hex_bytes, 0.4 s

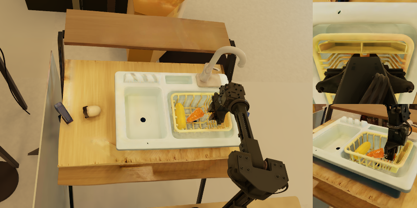R 310 712 365, 1 100 1, 9 1 -100, 18. Camera 770, 16 87 47, 98 -18 0

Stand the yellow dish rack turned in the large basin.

8058088968058067FFFFF
